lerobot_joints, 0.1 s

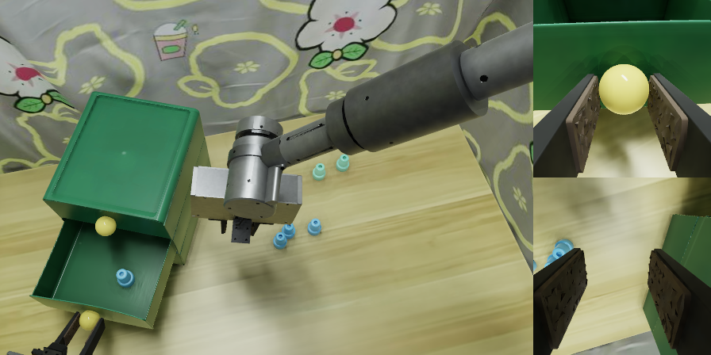R joints 30 103 -36 -69 -37 -37 86, 433 44 157, 7 12 -99, 24 96 13, 39. L joints 127 99 -64 -115 5 6 -5, 333 306 119, 81 -40 -42, -44 -90 1, 31. Camera 132 64 897, 45 -10 -89, -22 -98 0
{"right_j1.pos": 30.1, "right_j2.pos": 103.5, "right_j3.pos": -35.9, "right_j4.pos": -68.6, "right_j5.pos": -36.5, "right_j6.pos": -36.5, "right_j7.pos": 85.9, "right_grip.pos": 50, "left_j1.pos": 127.3, "left_j2.pos": 99.1, "left_j3.pos": -64.0, "left_j4.pos": -114.5, "left_j5.pos": 5.3, "left_j6.pos": 5.9, "left_j7.pos": -5.0, "left_grip.pos": 40}

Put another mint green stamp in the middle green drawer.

{"right_j1.pos": 24.1, "right_j2.pos": 100.1, "right_j3.pos": -37.3, "right_j4.pos": -65.1, "right_j5.pos": -37.4, "right_j6.pos": -40.3, "right_j7.pos": 79.8, "right_grip.pos": 51, "left_j1.pos": 127.3, "left_j2.pos": 99.1, "left_j3.pos": -64.0, "left_j4.pos": -114.5, "left_j5.pos": 5.3, "left_j6.pos": 5.9, "left_j7.pos": -5.0, "left_grip.pos": 26}
